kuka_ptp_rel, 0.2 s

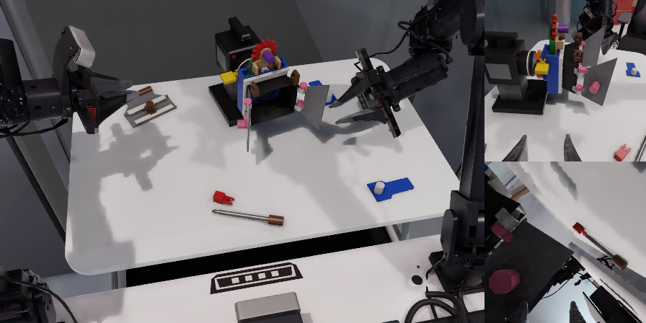R joints -12 125 78 -84 -64 -6, 310 -214 106, -11 94 -33, -63 -32 -71, 24. L joints 3 81 43 0 68 40, 325 150 205, 29 -92 -25, -95 -30 1, 27. Camera -271 78 698, 64 -12 -76, -19 -98 0

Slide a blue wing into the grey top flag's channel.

R: PTP_REL {A1 -0.89, A2 -1.78, A3 -5.35, A4 3.19, A5 0.67, A6 -0.53}
R: GRIP(23.7)
L: PTP_REL {A1 -1.17, A2 1.41, A3 3.15, A4 -5.15, A5 -3.75, A6 2.73}
L: GRIP(27.5)
